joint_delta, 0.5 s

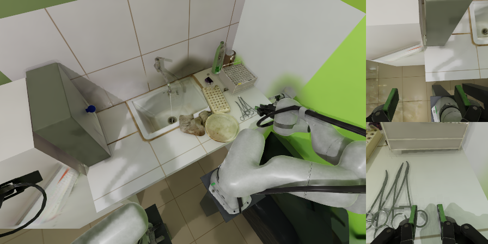R joints 33 -66 -119 -141 1 173 -99, 270 -708 27, 82 -4 -58, -6 -100 -2, 36. L joints 8 -84 15 -150 8 96 17, 203 360 487, 50 0 -86, 0 -100 0, 91. Camera -81 39 961, 45 -25 -86, -48 -88 0

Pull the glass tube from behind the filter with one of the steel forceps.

R493497503494497499487499 L500500500500500500500501
